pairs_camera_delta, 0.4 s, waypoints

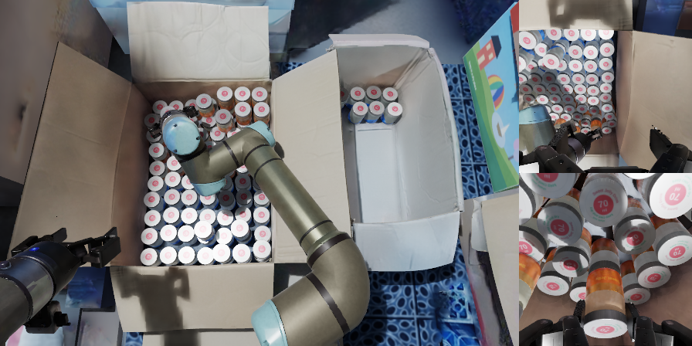R -259 -162 1018, -32 -28 91, -85 51 -14, 46. L -306 108 628, 2 -23 97, -100 0 2, 88. Camera 1073, -1 -27 -96

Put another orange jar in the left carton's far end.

R: position x=+0 y=+1 z=+1 rotation rx=-0.2 ry=-0.1 rz=+0.2 grip=-40
